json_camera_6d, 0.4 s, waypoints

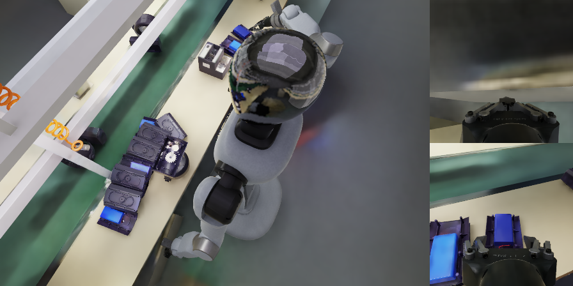R 239 -724 1385, -50 -26 83, 73 -64 24, 70. L -311 672 1393, -46 44 77, 31 -74 60, 0. Camera 1911, 0 -35 -93
{"right": {"position": [0.239, -0.724, 1.385], "rotation": [-0.470, -0.724, -0.505, 0.730, -0.640, 0.239], "gripper": 0.070}, "left": {"position": [-0.311, 0.672, 1.393], "rotation": [-0.832, -0.516, -0.202, 0.310, -0.736, 0.602], "gripper": 0.000}}

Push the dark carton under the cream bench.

{"right": {"position": [0.239, -0.724, 1.385], "rotation": [-0.470, -0.724, -0.504, 0.730, -0.640, 0.239], "gripper": 0.071}, "left": {"position": [-0.336, 0.663, 1.396], "rotation": [-0.825, -0.523, -0.213, 0.312, -0.736, 0.601], "gripper": 0.000}}
